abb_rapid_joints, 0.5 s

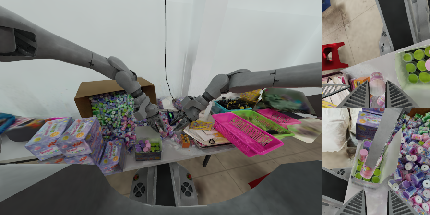R joints 35 -68 -130 -120 45 -10 48, 179 -59 222, 0 62 -79, 95 24 19, 37. L joints -41 41 137 -102 7 -49 -23, 155 20 217, -10 -48 -87, 14 86 -49, 27. Base. Camera -241 24 603, 86 -1 -50, -1 -100 0
T_ROB_R: MoveAbsJ [34.8,-68.0,-129.8,-119.6,44.9,-9.6,48.4], vmax, fine, tool0;
T_ROB_R: g_MoveTo 37.2;
T_ROB_L: MoveAbsJ [-41.0,41.3,136.8,-102.1,6.7,-48.9,-23.0], vmax, fine, tool0;
T_ROB_L: g_MoveTo 27.3;
Set_base [0.0,0.0,0.0];

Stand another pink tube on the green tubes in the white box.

T_ROB_R: MoveAbsJ [34.1,-60.0,-129.5,-115.6,23.6,5.1,50.3], vmax, fine, tool0;
T_ROB_R: g_MoveTo 38.5;
T_ROB_L: MoveAbsJ [-38.9,31.4,128.0,-98.3,22.2,-60.7,-25.1], vmax, fine, tool0;
T_ROB_L: g_MoveTo 24.5;
Set_base [-0.1,0.0,0.0];
